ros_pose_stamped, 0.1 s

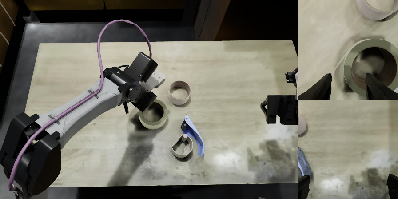R 273 -351 263, 47 2 -88, 1 -100 -2, 89. L 373 11 102, 25 -23 -94, -70 -72 -1, 39. Camera 57 -1 818, 40 -1 -92, -2 -100 0
right_pose: {position: {x: 0.2728, y: -0.3514, z: 0.2629}, orientation: {x: -0.970, y: -0.002, z: -0.244, w: 0.010}}
right_gripper: {position: 0.0893}
left_pose: {position: {x: 0.3725, y: 0.0106, z: 0.1019}, orientation: {x: 0.913, y: -0.370, z: 0.162, w: 0.062}}
left_gripper: {position: 0.0390}

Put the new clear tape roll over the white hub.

right_pose: {position: {x: 0.2729, y: -0.3515, z: 0.2627}, orientation: {x: -0.970, y: -0.002, z: -0.244, w: 0.010}}
right_gripper: {position: 0.0895}
left_pose: {position: {x: 0.3757, y: 0.0102, z: 0.0737}, orientation: {x: 0.917, y: -0.371, z: 0.136, w: 0.054}}
left_gripper: {position: 0.0401}
